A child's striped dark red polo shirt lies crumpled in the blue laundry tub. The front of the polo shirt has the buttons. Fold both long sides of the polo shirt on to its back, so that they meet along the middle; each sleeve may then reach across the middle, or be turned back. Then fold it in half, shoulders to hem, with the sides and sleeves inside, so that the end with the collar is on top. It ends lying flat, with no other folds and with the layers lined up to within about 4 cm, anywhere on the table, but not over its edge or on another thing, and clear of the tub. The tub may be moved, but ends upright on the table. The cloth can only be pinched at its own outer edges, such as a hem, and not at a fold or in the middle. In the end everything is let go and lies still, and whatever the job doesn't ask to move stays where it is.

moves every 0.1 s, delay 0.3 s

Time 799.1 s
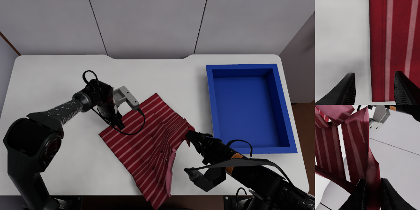C569 R520667292437547561452414516012 L457727324499600498562499422036

hold
hold
hold
hold
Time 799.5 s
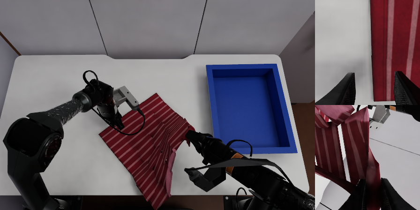C569 R520667292437547561452414516012 L457727324499600498562500421036

L500503499
L500506499
L500508498
L500510498
L500511497
L500509497
L499509497
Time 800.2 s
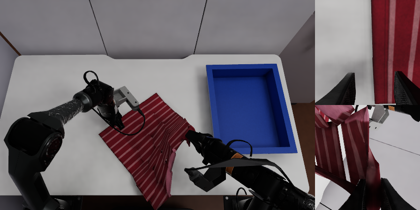C569 R520667292437547561452414516012 L457728324499600499562500421036

L499509497
L499511496
L499511496
L499510497
